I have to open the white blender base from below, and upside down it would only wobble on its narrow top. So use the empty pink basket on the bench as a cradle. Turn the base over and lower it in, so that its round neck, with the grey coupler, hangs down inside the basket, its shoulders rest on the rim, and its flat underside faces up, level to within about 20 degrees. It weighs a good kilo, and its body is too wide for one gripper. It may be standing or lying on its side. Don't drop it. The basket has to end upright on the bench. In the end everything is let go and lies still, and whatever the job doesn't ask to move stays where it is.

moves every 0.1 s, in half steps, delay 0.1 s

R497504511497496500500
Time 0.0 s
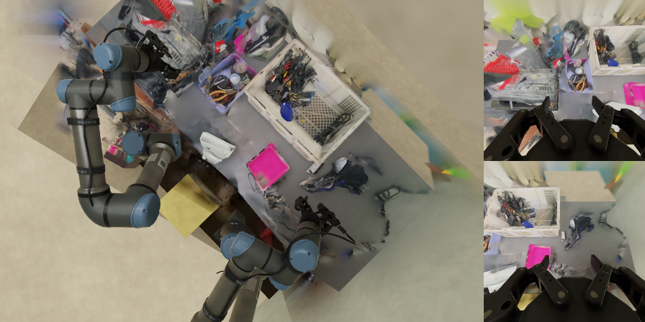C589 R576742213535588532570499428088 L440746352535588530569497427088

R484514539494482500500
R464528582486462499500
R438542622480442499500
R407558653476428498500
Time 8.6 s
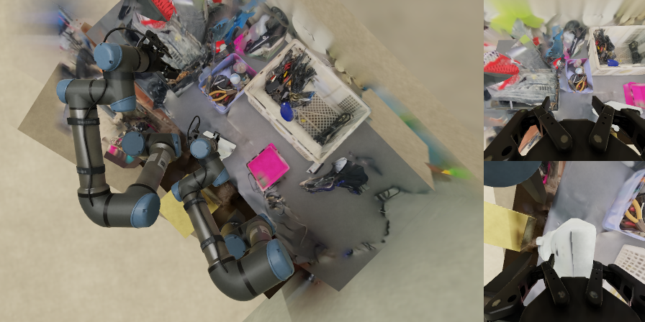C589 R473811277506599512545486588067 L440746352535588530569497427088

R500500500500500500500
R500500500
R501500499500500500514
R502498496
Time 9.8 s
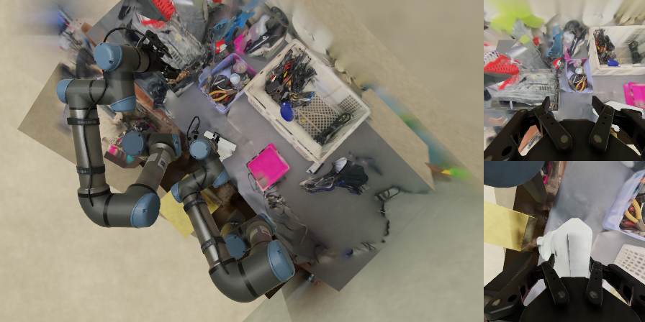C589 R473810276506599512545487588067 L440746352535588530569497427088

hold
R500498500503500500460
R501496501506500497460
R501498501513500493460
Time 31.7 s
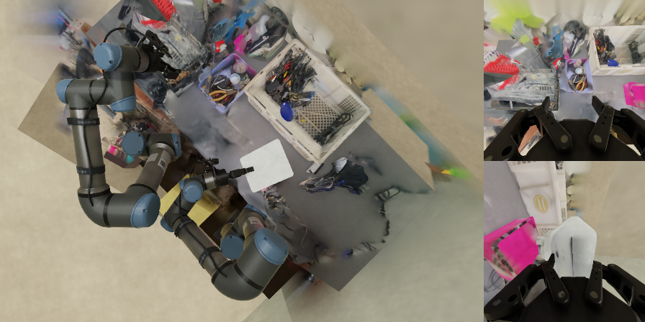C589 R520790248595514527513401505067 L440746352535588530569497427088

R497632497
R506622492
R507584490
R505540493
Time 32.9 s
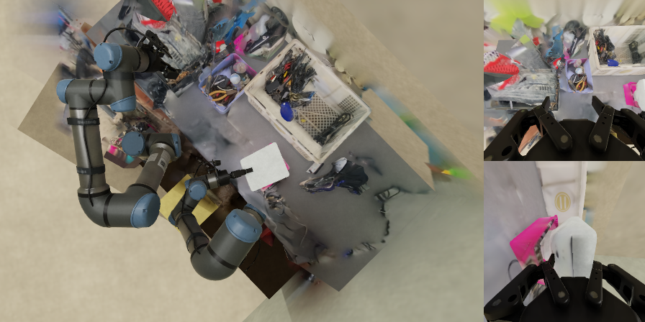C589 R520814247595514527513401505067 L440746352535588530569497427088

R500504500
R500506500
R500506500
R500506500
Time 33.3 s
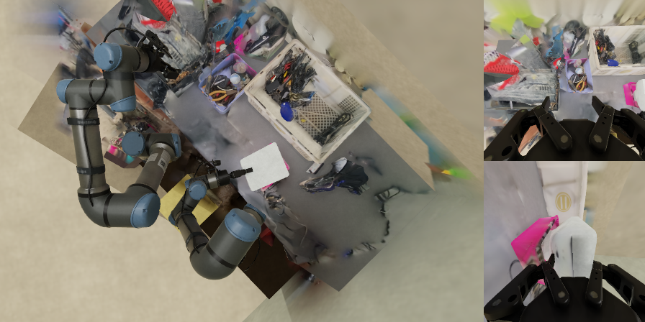C589 R520815247595514527513401505067 L440746352535588530569497427088

R500504500
R500504500
R500504500
R500506500
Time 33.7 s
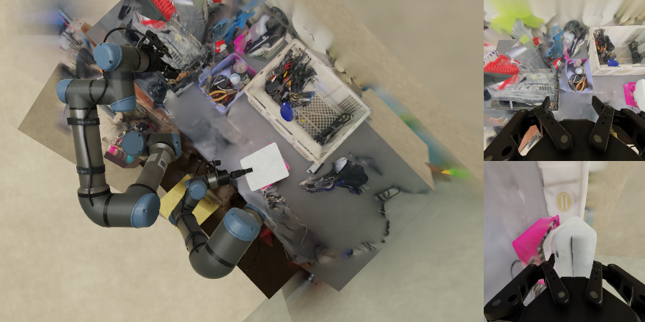C589 R520816247595514527513401505067 L440746352535588530569497427088

R501506499
R501506499
R500506500
R500506500
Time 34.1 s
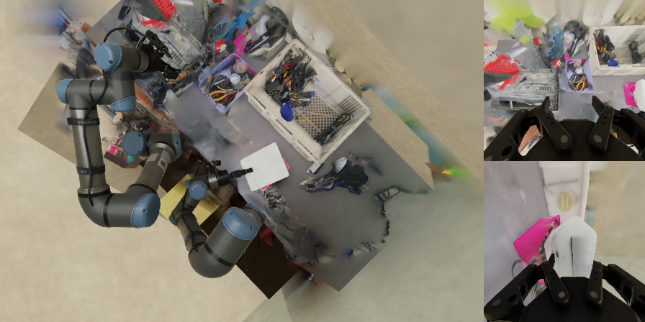C589 R520817247595514527513401505067 L440746352535588530569497427088

R500504500
R500504500
R500504500
R500506500
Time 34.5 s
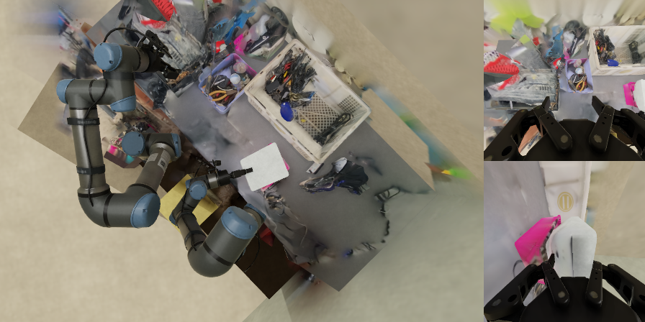C589 R520818247595514527513401505067 L440746352535588530569497427088

R500506500
R500506500
R500506500
R500506500
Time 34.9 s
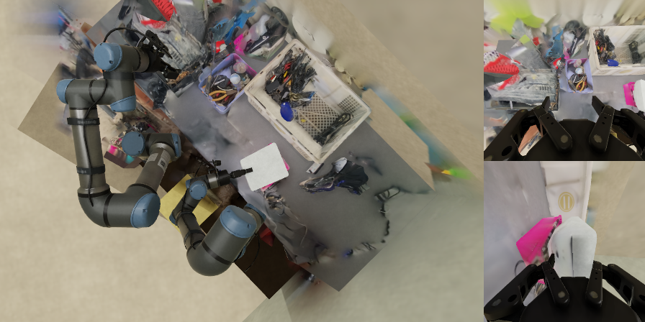C589 R520818247595514527513401505067 L440746352535588530569497427088

R500504500
R500500500
hold
R499498499
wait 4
R500500500500500500514
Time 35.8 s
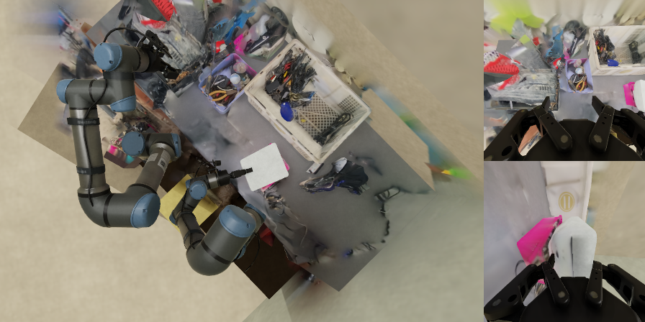C589 R520819247595514527513401505067 L440746352535588530569497427088

hold
R497498500500500500505
R493498498
R487498498500500503494
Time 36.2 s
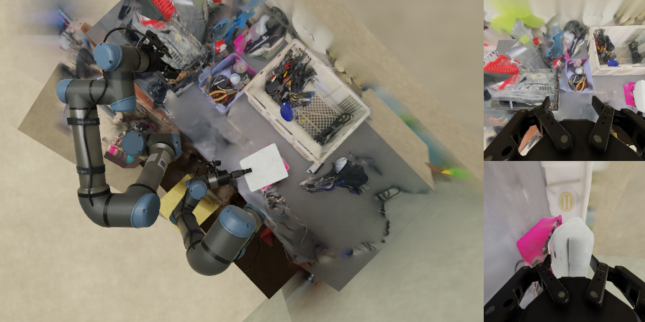C589 R520818247595514527513401506076 L440746352535588530569497427088

R486500497
R479500495498500510506
R475500493497500511500
R469498493497500514505
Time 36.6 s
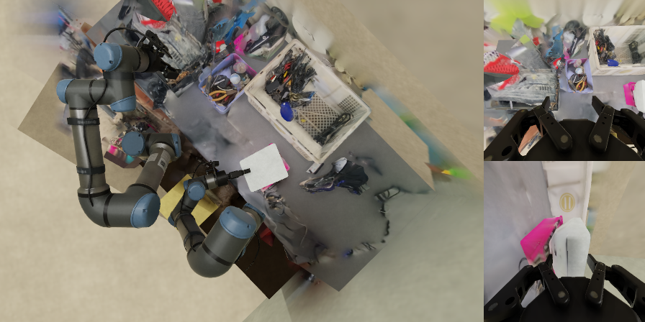C589 R517818246595517527516401506076 L440746352535588530569497427088

R472498493497500511500
R475498493498500510500
R478496493498500507500
R479496495500500506500
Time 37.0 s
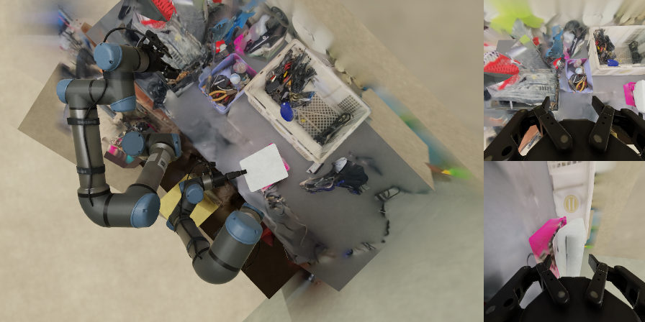C589 R512818245593524526523403508080 L440746352535588530569497427088

R480494496498500504500
R483496496498500504500
R483496496
R490498498
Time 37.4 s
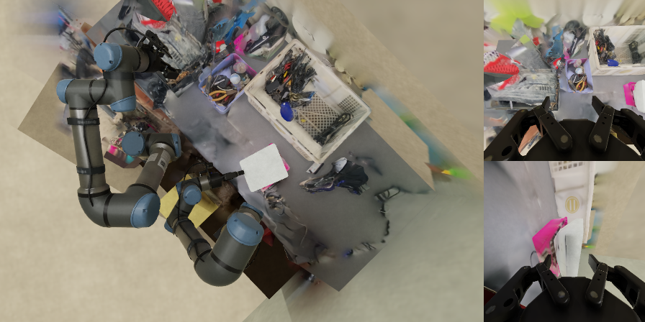C589 R509817244593527526525404509080 L440746352535588530569497427088

R478484493500500503500
R465470489498500504500
R468474492
R487490498
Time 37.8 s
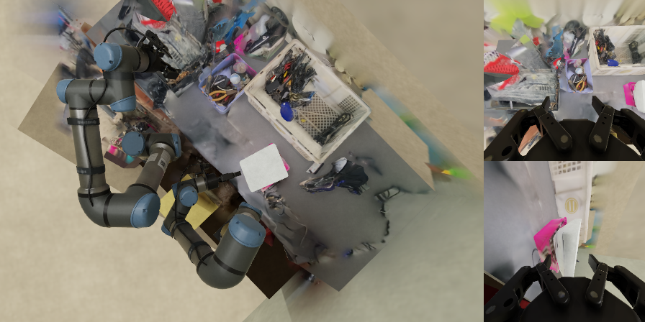C589 R504813242592528526527404510080 L440746352535588530569497427088

hold
hold
hold
hold
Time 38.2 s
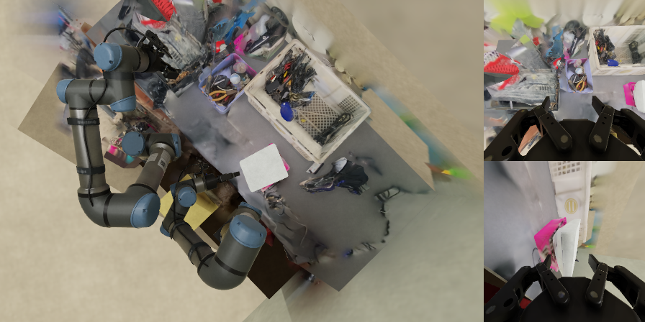C589 R503813242592529526527404510080 L440746352535588530569497427088

hold
hold
hold
hold
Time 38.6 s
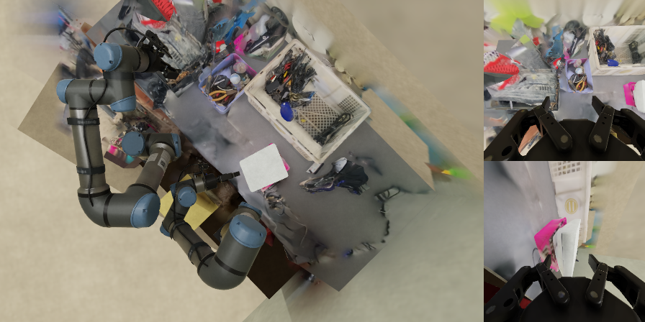C589 R503813242592529526527404510080 L440746352535588530569497427088

hold
hold
hold
hold
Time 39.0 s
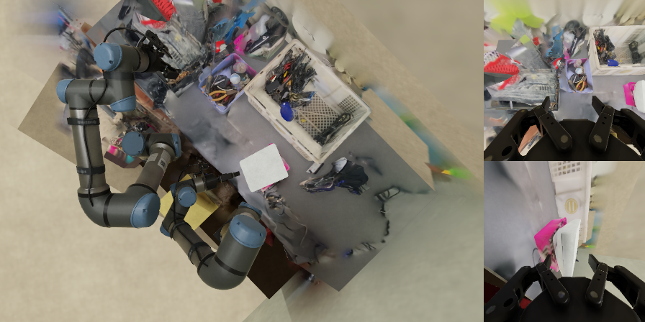C589 R503813242592529526527404510080 L440746352535588530569497427088

done
